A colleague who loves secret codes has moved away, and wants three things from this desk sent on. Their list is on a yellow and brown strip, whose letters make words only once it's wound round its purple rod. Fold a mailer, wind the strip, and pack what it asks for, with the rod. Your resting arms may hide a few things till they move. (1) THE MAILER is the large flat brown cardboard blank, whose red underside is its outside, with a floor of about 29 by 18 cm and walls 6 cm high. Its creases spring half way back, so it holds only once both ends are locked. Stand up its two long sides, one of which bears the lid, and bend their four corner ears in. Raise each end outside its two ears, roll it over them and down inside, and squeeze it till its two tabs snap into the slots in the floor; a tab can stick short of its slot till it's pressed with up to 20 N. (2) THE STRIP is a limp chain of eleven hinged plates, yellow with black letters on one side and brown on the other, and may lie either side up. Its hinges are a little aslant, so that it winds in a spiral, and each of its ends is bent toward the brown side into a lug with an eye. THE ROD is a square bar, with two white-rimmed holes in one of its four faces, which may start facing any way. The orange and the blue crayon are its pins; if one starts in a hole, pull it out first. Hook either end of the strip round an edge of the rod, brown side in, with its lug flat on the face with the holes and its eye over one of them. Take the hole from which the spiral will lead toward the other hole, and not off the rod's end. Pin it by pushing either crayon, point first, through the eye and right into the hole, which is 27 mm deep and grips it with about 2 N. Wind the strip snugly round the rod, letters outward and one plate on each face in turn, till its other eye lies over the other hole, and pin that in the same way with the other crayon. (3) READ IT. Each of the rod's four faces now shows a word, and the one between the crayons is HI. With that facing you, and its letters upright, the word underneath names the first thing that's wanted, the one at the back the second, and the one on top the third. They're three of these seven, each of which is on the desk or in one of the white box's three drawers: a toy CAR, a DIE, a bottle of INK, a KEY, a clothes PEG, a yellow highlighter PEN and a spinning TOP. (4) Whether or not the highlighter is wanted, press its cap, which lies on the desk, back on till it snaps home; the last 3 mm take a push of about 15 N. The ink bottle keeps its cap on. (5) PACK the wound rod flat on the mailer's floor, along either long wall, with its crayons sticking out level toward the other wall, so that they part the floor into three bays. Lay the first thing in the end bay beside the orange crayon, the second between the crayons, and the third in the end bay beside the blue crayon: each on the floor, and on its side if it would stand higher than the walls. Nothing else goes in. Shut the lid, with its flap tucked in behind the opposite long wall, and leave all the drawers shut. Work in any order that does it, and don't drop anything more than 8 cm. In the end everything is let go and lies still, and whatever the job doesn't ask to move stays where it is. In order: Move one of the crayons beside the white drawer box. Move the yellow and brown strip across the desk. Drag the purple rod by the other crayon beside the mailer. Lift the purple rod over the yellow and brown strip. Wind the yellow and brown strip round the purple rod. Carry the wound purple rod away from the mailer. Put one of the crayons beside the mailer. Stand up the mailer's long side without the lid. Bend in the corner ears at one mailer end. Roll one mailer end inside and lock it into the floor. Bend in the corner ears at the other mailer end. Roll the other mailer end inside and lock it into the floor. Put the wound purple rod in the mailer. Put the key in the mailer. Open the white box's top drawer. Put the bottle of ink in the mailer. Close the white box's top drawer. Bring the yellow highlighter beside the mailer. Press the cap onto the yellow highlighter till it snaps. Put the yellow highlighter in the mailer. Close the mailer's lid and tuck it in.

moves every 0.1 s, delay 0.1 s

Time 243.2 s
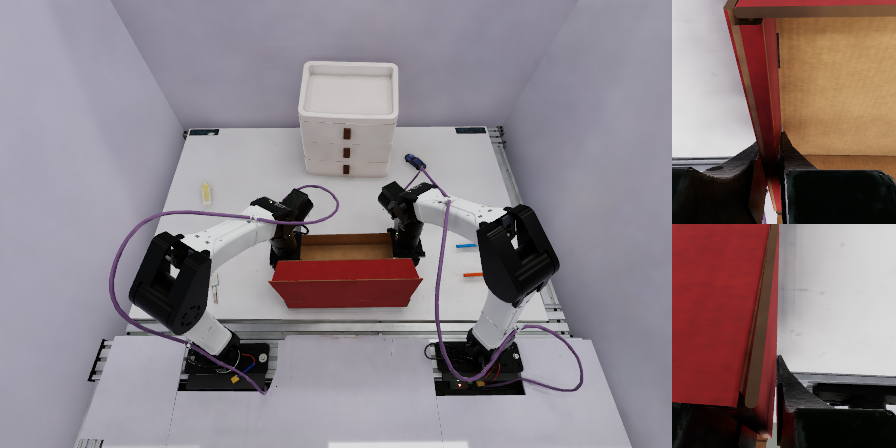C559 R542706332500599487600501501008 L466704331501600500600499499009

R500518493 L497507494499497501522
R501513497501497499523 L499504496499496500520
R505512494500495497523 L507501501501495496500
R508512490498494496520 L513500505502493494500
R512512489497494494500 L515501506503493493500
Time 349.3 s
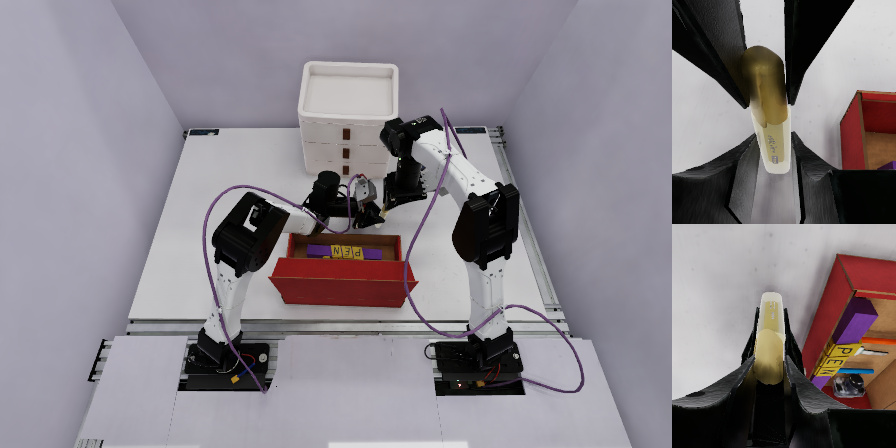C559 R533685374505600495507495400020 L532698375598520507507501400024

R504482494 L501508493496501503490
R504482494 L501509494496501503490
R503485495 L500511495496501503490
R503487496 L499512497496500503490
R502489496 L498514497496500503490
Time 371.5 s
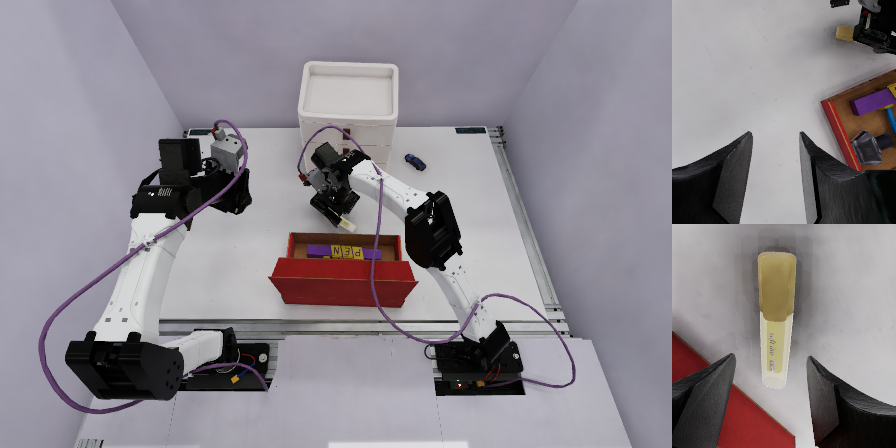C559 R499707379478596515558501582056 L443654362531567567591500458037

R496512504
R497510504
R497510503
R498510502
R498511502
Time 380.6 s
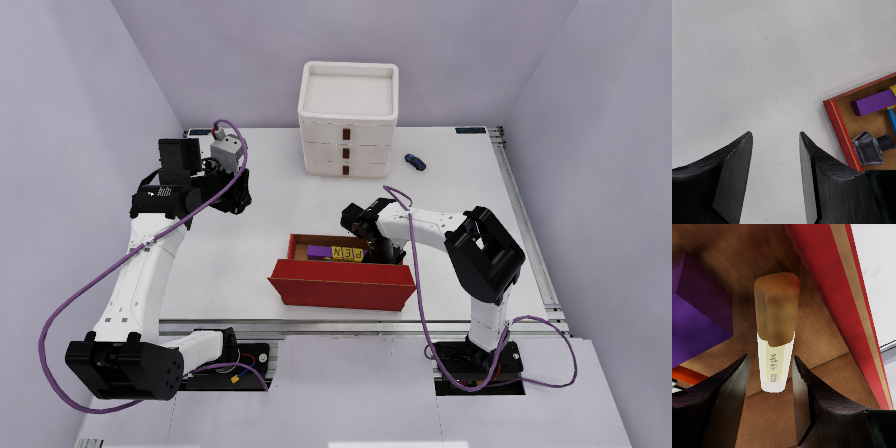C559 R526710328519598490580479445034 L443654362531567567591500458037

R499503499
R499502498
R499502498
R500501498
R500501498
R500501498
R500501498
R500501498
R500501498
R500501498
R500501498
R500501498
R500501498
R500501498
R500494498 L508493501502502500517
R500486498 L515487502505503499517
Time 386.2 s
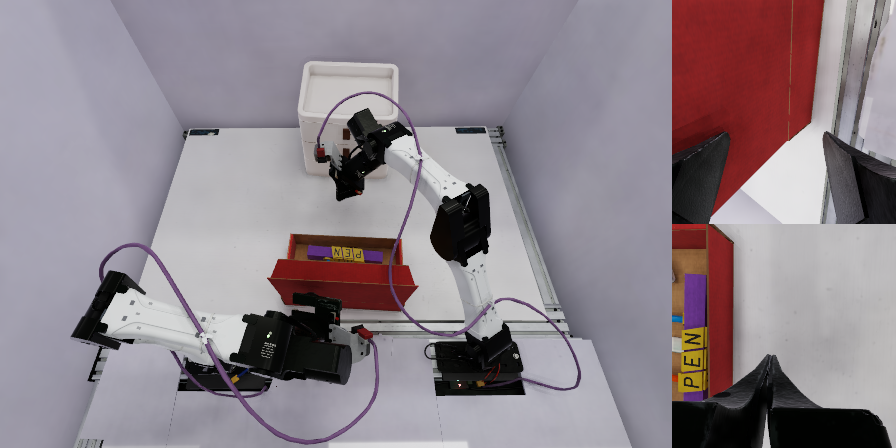C559 R496682380430571492505516599000 L487676304532574560499563423075

R501498500 L539513533503507501500
R501498500 L536519534503507501500
R501498500 L526529531503506501500
R501498500 L516539527503506501500
R501498500 L507544519502506502500
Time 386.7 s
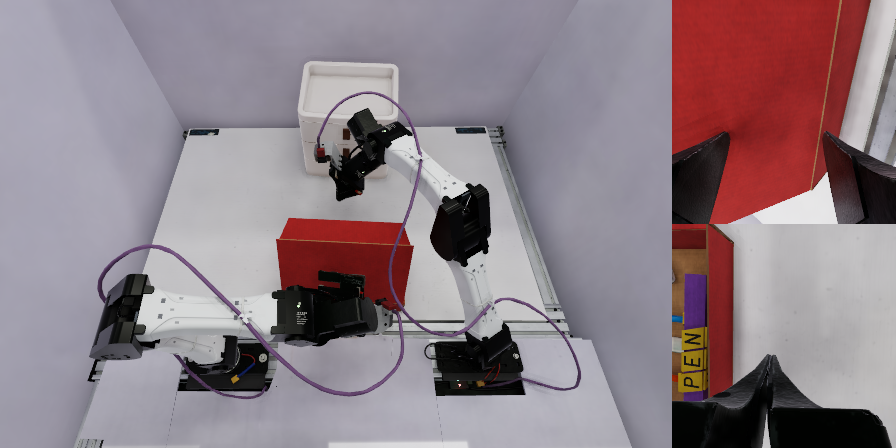C559 R496682380430571492505516599000 L497681315533573560499564423075

R501498500 L505541514502506502500
R501498500 L506530507501505501494
R501498500 L504524502501504501495
R501498500 L500518500501503503500
L497513501501502503500
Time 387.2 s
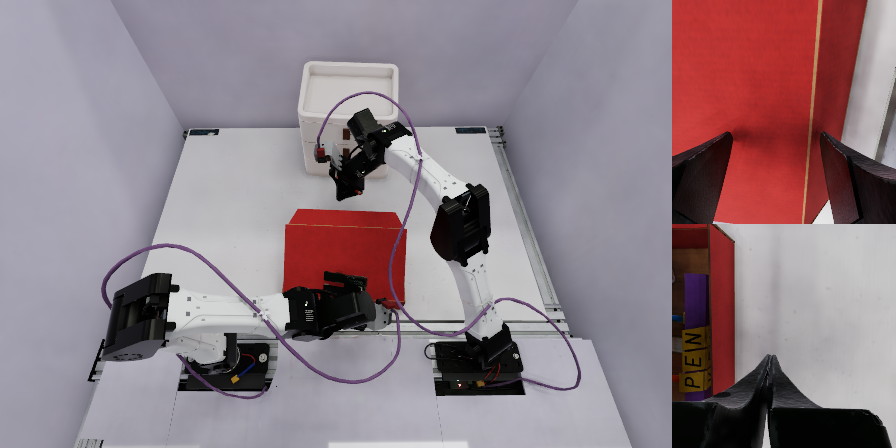C559 R496682380430571492505516599000 L500693319536572559498564423071

L495511500501502504500
L494510500501502504500
L493510500501502505500
L493510500501501505500
L493509500501501505500
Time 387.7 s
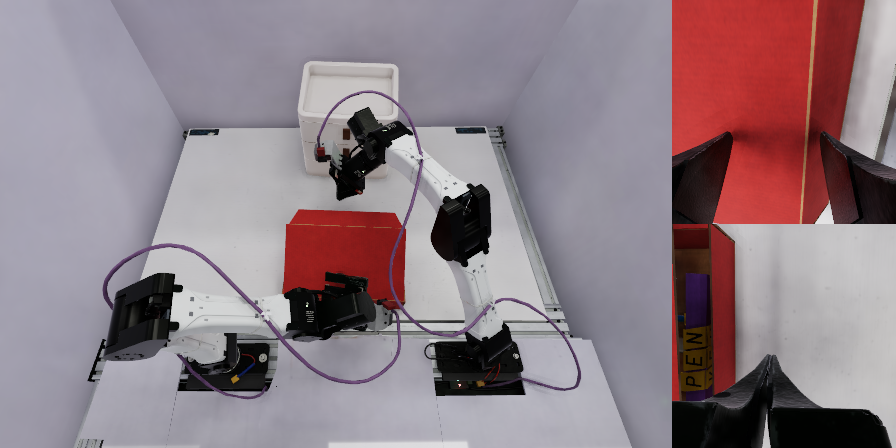C559 R496681380431572492505515599000 L500693319537572559497564423071

L493508500501501505500
L494505500501500504500
L496502500
L498500501
L498500500
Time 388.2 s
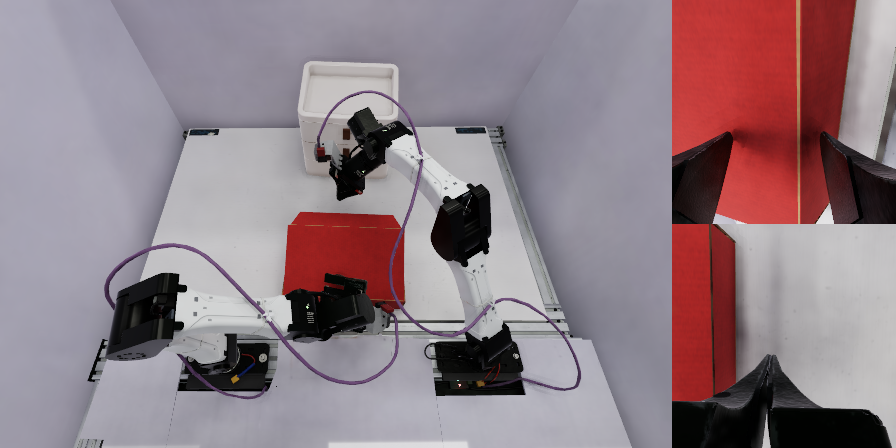C559 R496681380431572492505516599000 L499695319535573559494565424071

L498500500
L498500500
L498499501
L498499500
L498499501
R499501497
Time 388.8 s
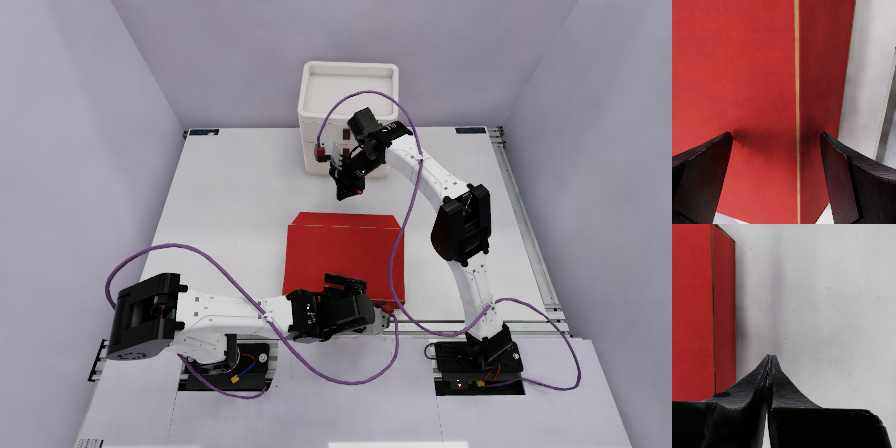C559 R496681380431572492505516599000 L499695319535573559493565424071

R499502494
R498503488
R497506482500499500500 L502498500
R494508479 L502498500
R492509478501498501500 L502498500
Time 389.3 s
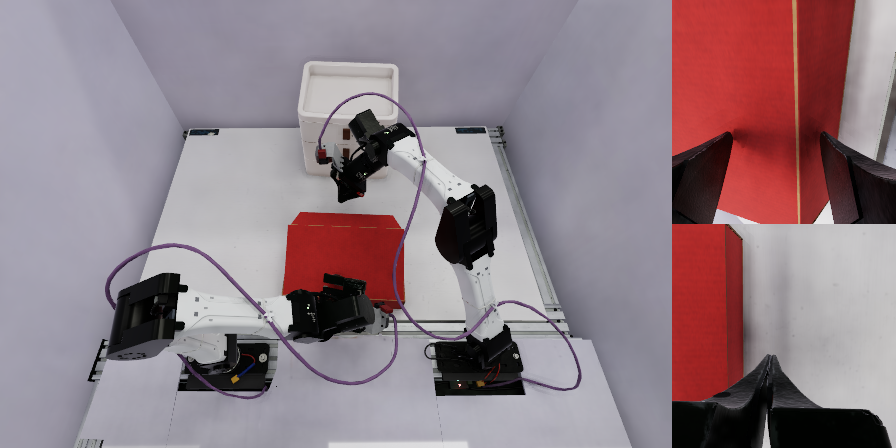C559 R497680375431572492505516599000 L498696319534573560493565424071

R492510480500498501500 L502498500
R493510481 L502498500
R494515486497499501500 L502498500
R496521488494500501500 L502498500
R496525488491500500500 L502498500
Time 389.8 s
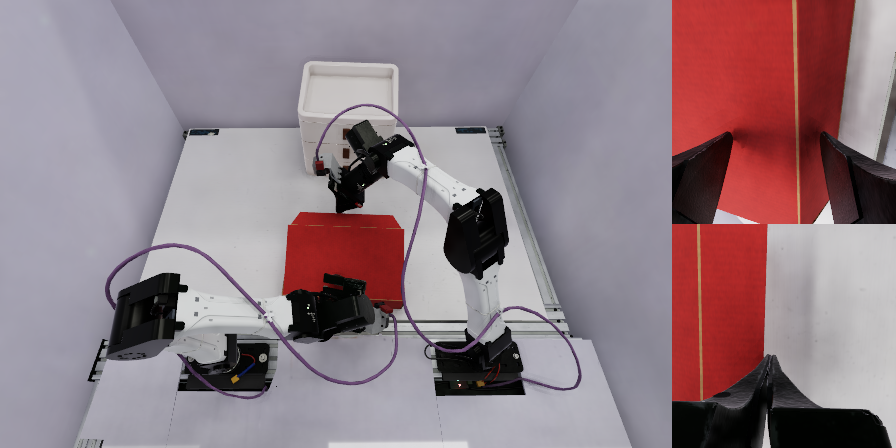C559 R495682370430571491504517599000 L498696319534573560493565424071

R496528483488499500500 L502498500
R497528477485499500500 L502498500
R497531472482498501500 L502498500
R497531465479498501500 L502498500
R497528459477498501500 L502498500
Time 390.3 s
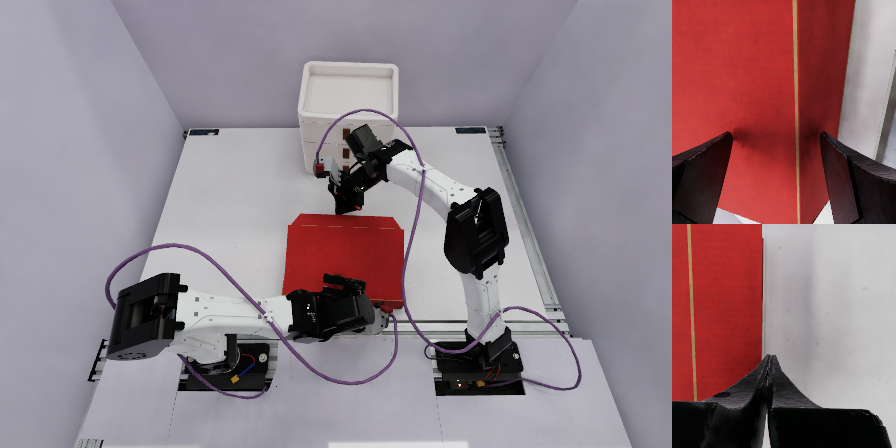C559 R495685369430571490506519598000 L498696319533573559493565424071

R497524457476498500500 L502498500
R496519456476497501500 L502498500
R497515457477497501500 L502498500
R497514456478496501500 L502498500
R497513458479496500500 L502499501499500499500
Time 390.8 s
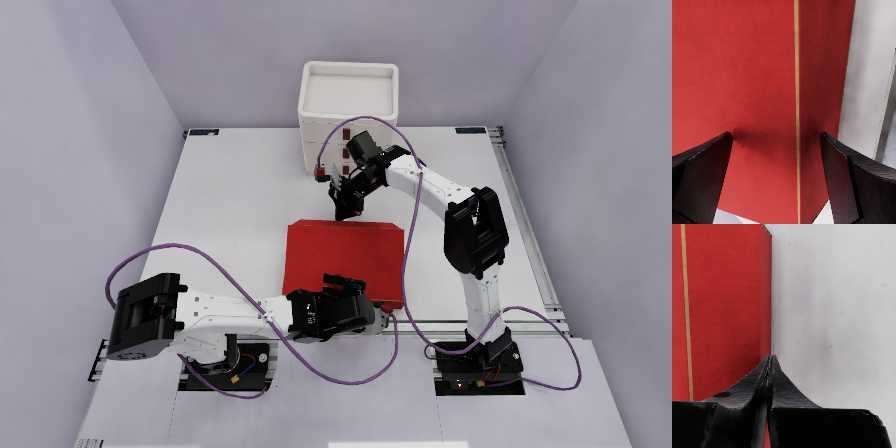C559 R495689366429569487507525596000 L498695319533573559493565424071

R497511461481496500500 L502499501
R497511462482496500500 L502501502494500499500
R497511463482496500500 L502502503490500499500
R497511464483496500500 L502505504485501500505
R496510465483496500500 L500508503482501501505
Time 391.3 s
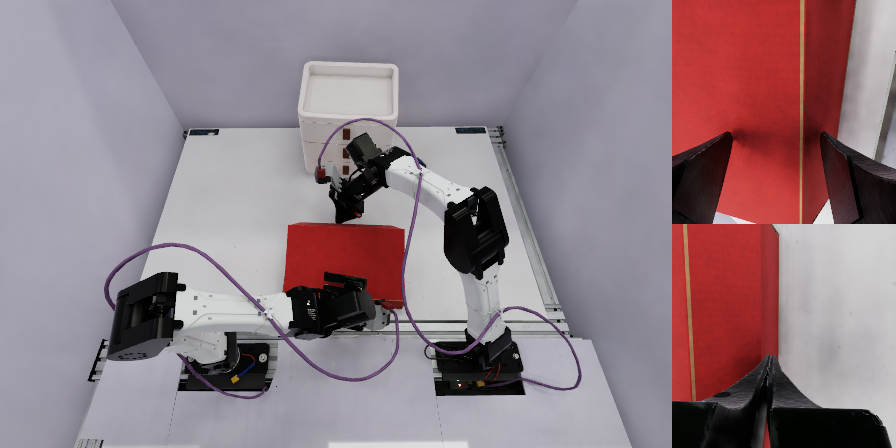C559 R495689365429569485507528596000 L499695320534575556495561421071

R496509469484496500500 L498511502480502502500
R497505477488497501500 L497515500480502504500
R497504486490498502500 L496517499481503505500
R498504491492498502500 L495519499483503506500
R498504492492498502500 L495520498487503506500
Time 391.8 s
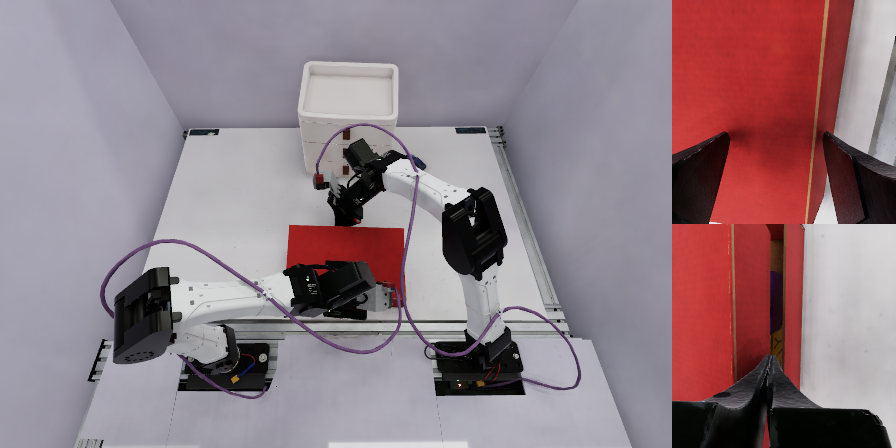C559 R495690360430568479505534594000 L500693322536584541498545411076

R499505492492499501500 L494520497491503506500
R499505493491499501500 L494520497494503506500
R499505494491499501500 L493519497496503506500
R499505495491499501500 L493519497496503506500
R499504496491499501500 L493519497496503506500
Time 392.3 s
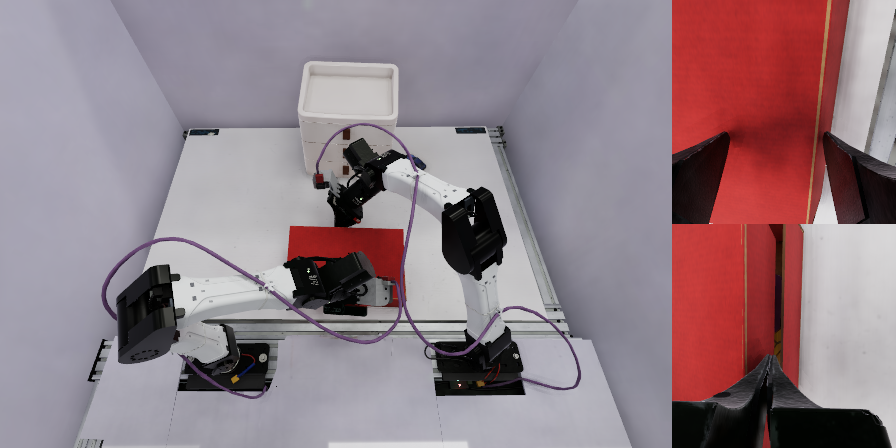C559 R494690360430568479505534594000 L500694322536586536498540408076

R499504496492499501500 L493519497496503506500
R499504496492499502500 L493519497496503506500
R499504496493499502500 L493519497496503506500
R499504496493499502500 L493519497496503506500
R499504496493499502500 L493519497496503506500
R499504496493499502500 L493518497497503506500
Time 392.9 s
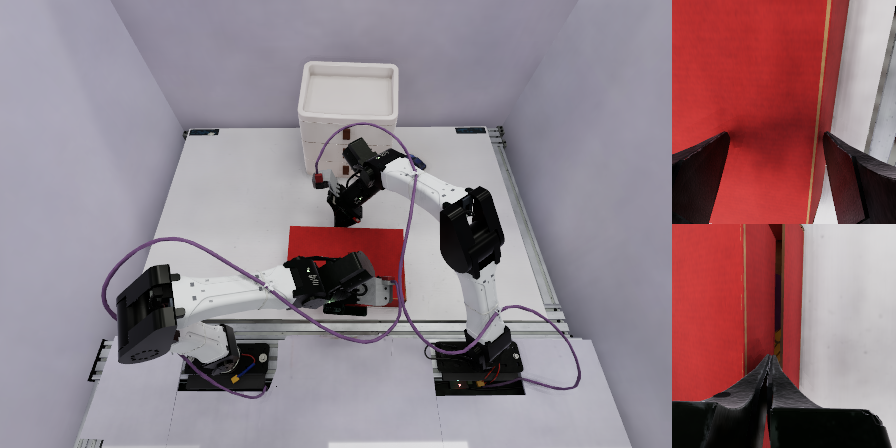C559 R494691360430568478505536593000 L500694322537586536498539408076

R499503496494499502500 L493518497497503506500
R499502496495499502500 L493518497497502506500
R499500496497499501500 L493518497497502506500
R499500496 L493517497497502506500
R499499497 L493517497497502506500
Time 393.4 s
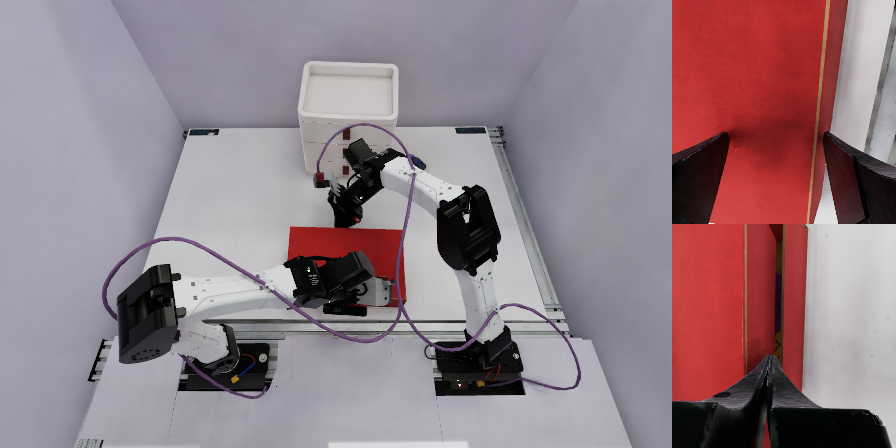C559 R494692360429566474505541591000 L500694322536586535498539408076

R500498499502499500500 L493518497496502506500
R500497501504499500500 L493520497495502506500
R500497501504499500500 L493520497496502506500
R500497501503500500500 L493519497496502506500
R500497501 L493518497496502505500
R500497501 L493518497496502505500
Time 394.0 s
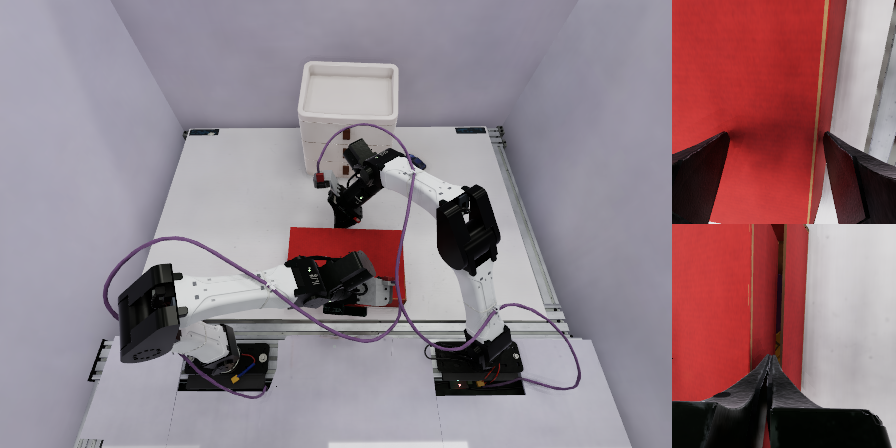C559 R494692360429566474503540592000 L500694322536587535497538408076

R500497501 L493518497496502505500
R500497501 L493518497496502505500
R500497501 L493518497496502505500
R500497501 L493518497496502505500
R500497501 L494518497496502505500
R500497501 L493518497496502505500
R500495503 L493516497498502505500
R500493505 L493514496500502505500
R500483505509500499500 L493514497500502505500
R500474506515500499500 L493514497499502505500
R502474493520500498500 L494515496499502505500
R503471481526501498500 L494515496499502505500
R503479476524501498500 L494515496499502505500
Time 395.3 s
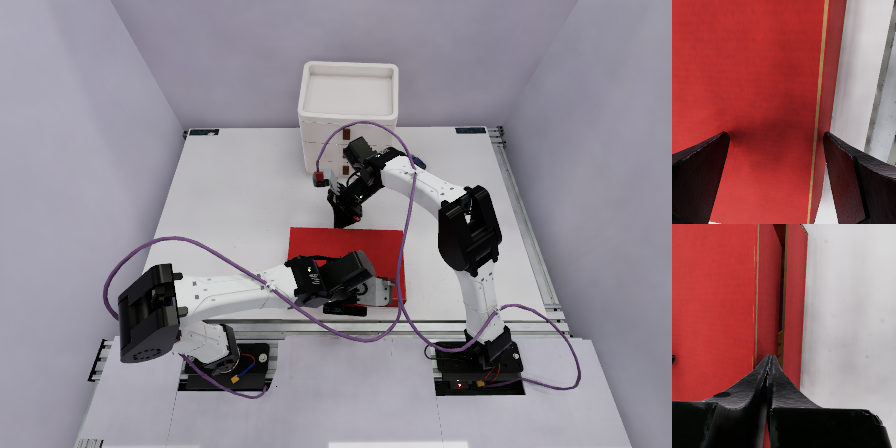C559 R494690360429567478503535594000 L501694322536587535497538408076

R501486474516501499500 L493515497499501505500
R498502477506500498500 L491517499498500506500
R497519477 L491517499498500506500
R497526477496500497500 L491517499498500506500
R498528478496500497500 L491515500499500505500
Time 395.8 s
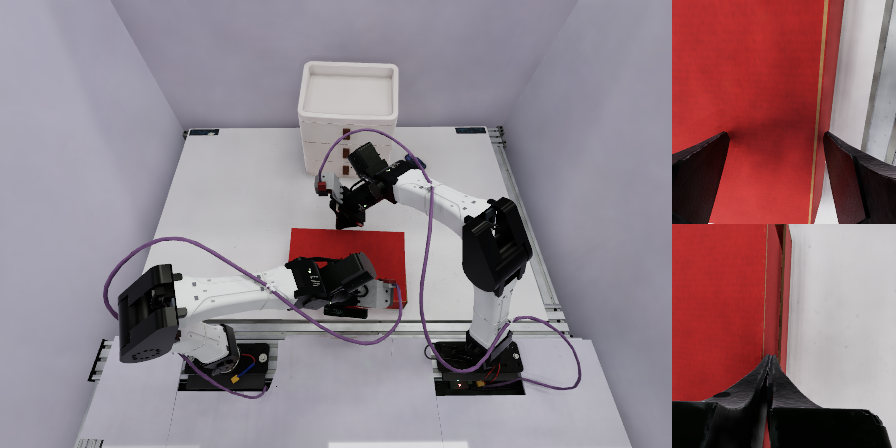C559 R495687359428569493504514599000 L501695321537587533495538407076

R498525479495500497500 L491513502500500505500
R499523481495499496500 L491511503501499505500
R499518481495499496500 L491509504502499504500
R499516481495499496500 L491509504502499504500
R499516481495499496500 L491509504502499504500
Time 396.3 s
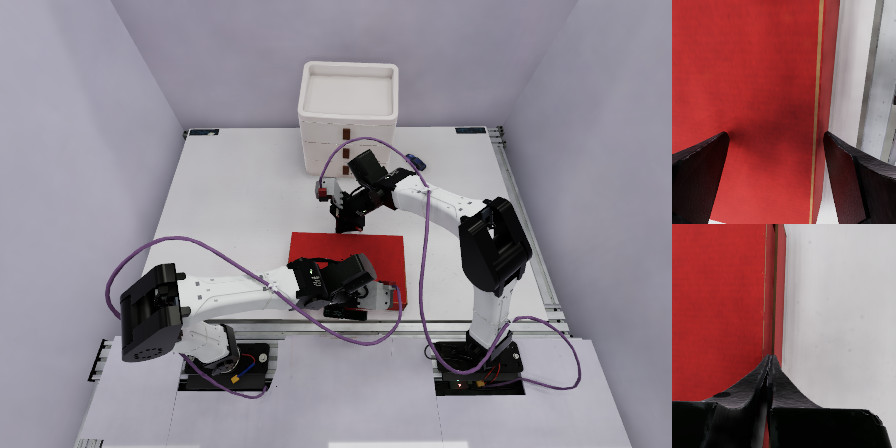C559 R495691359427569494504513599000 L501696320537588531494536407077

R499516481495499496500 L491508504502499504500
R499516480495499496500 L491508504502499504500
R499516480494499496500 L491508504502499504500
R499516480494499496500 L491508504502499504500
R499515480494499496500 L491508504502499504500
R499515480494499496500 L491508504502499504500
R499515480494499496500 L491508504502499504500
R499510487494499496500 L491508504502499504500
R500505493494499496500 L491508504502499504500
R500501500495499496500 L491508504502499504500
R500497506496499496500 L492508504502499504500
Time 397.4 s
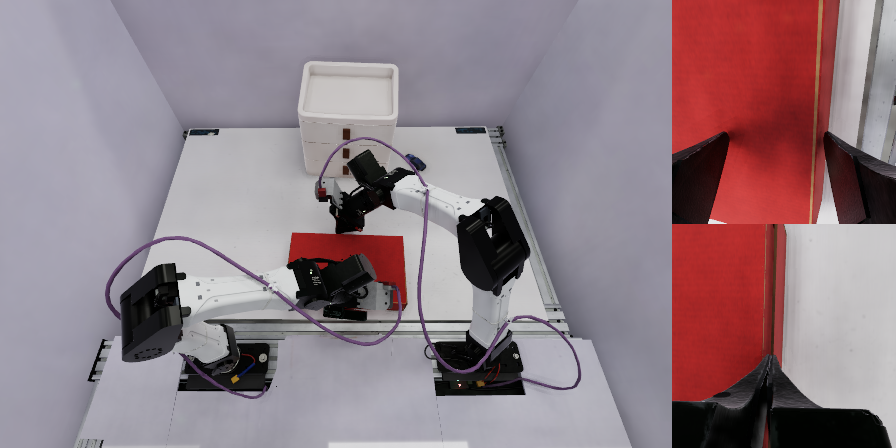C559 R495692359428569492504515599000 L501696320537588531494536407077

R500485507498499498500 L492507504502498504500
R500474507 L492507504502498504500
R501476507 L491507504502498504500
R502484508503501500500 L492507504502499504500
R503494515508503499500 L492505503501499503500
